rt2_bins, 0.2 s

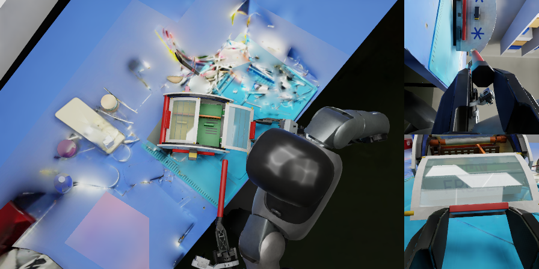R 124 -113 40, 91 41 -9, 40 -91 -6, 50. L 70 161 60, 69 -72 -1, 1 0 100, 20. Camera 130 154 1206, 10 -15 -98, -84 -55 0

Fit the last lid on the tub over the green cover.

0 131 129 130 128 128 128 235 128 128 128 128 128 128 255
